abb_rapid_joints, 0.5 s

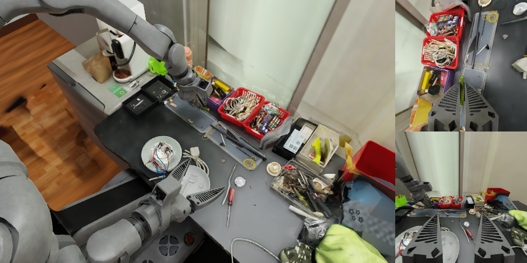R joints -144 3 10 -167 4 -24 8, 351 -259 239, 93 2 -37, 2 -100 2, 119. L joints -35 4 141 -73 -90 31 -11, 632 10 76, 32 -14 -94, -93 -22 -29, 10. Camera 93 -467 955, 41 38 -83, 69 -72 1
T_ROB_R: MoveAbsJ [-144.3,3.1,9.6,-167.0,4.4,-24.3,7.8], vmax, fine, tool0;
T_ROB_R: g_MoveTo 118.8;
T_ROB_L: MoveAbsJ [-35.2,4.4,141.3,-73.4,-89.8,31.2,-11.4], vmax, fine, tool0;
T_ROB_L: g_MoveTo 9.9;

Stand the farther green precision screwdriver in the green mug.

T_ROB_R: g_MoveTo 118.7;
T_ROB_L: MoveAbsJ [-41.8,25.5,134.6,-98.4,-104.3,31.7,17.2], vmax, fine, tool0;
T_ROB_L: g_MoveTo 0.0;
